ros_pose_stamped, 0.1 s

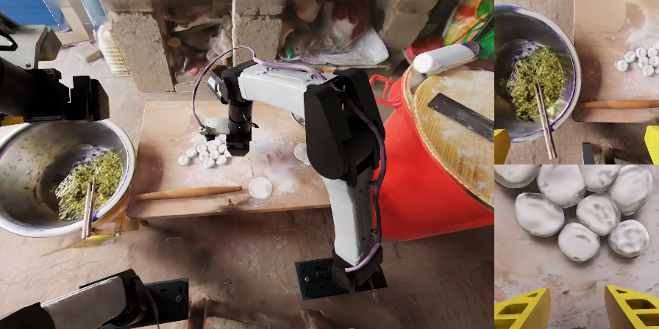R 370 -25 49, 0 0 -100, 99 -13 0, 38. L 273 272 314, 44 -1 -90, 1 -100 1, 94. Camera -10 39 601, 49 -13 -86, -13 -99 7
right_pose: {position: {x: 0.3703, y: -0.0249, z: 0.0485}, orientation: {x: 0.751, y: 0.660, z: 0.000, w: 0.000}}
right_gripper: {position: 0.0376}
left_pose: {position: {x: 0.2729, y: 0.2718, z: 0.3137}, orientation: {x: 0.974, y: 0.004, z: 0.227, w: 0.006}}
left_gripper: {position: 0.0942}

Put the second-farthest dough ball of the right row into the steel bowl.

right_pose: {position: {x: 0.3698, y: -0.0252, z: 0.0456}, orientation: {x: 0.750, y: 0.662, z: -0.005, w: -0.001}}
right_gripper: {position: 0.0377}
left_pose: {position: {x: 0.2729, y: 0.2719, z: 0.3138}, orientation: {x: 0.974, y: 0.004, z: 0.227, w: 0.006}}
left_gripper: {position: 0.0944}
